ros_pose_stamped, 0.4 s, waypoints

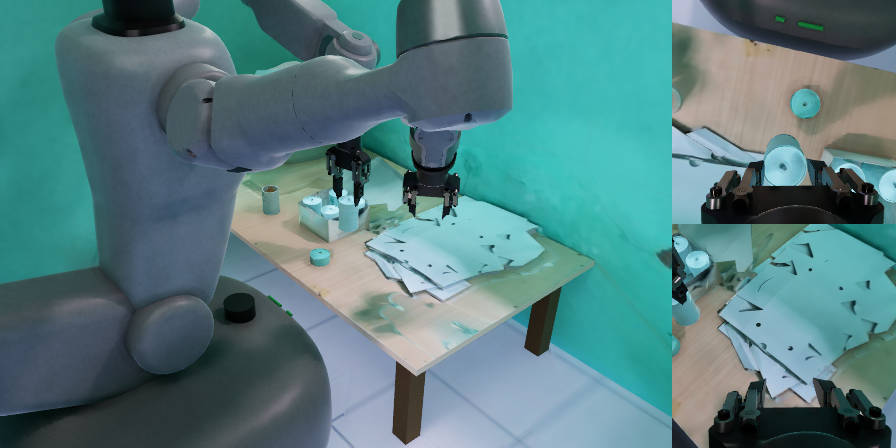R 394 -187 193, 35 36 -87, 71 -70 0, 46. L 378 32 130, -1 0 -100, -27 96 0, 40. Camera -324 -901 755, 51 70 -50, 81 -59 -1
right_pose: {position: {x: 0.3944, y: -0.1868, z: 0.1927}, orientation: {x: -0.891, y: -0.373, z: -0.240, w: 0.099}}
right_gripper: {position: 0.0463}
left_pose: {position: {x: 0.3783, y: 0.0318, z: 0.1297}, orientation: {x: 0.138, y: -0.990, z: 0.000, w: 0.005}}
left_gripper: {position: 0.0402}

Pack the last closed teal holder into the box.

right_pose: {position: {x: 0.3945, y: -0.1869, z: 0.1927}, orientation: {x: -0.891, y: -0.373, z: -0.240, w: 0.099}}
right_gripper: {position: 0.0453}
left_pose: {position: {x: 0.4213, y: 0.1301, z: 0.1484}, orientation: {x: 0.100, y: -0.995, z: -0.001, w: -0.001}}
left_gripper: {position: 0.0000}
